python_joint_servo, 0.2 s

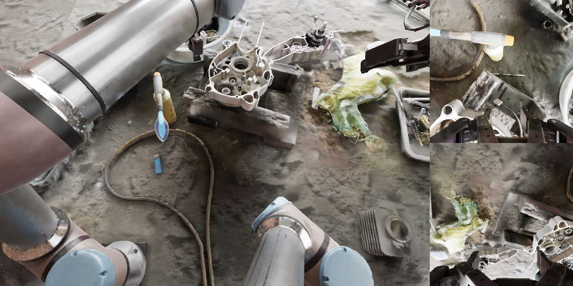R joints 45 -125 109 -94 -69 -41, 381 -340 437, 49 2 -87, -2 100 1, 88. L joints 58 -70 75 -95 -90 43, 608 54 273, -1 -1 -100, 96 27 -1, 46. Camera 73 1 744, 42 -1 -91, -1 -100 1
right.servo_j([0.793, -2.189, 1.908, -1.648, -1.211, -0.720])
right.gripper.move(0.088)
left.servo_j([1.010, -1.221, 1.316, -1.662, -1.571, 0.752])
left.gripper.move(0.046)

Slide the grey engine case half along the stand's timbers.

left.servo_j([0.986, -1.171, 1.254, -1.648, -1.573, 0.396])
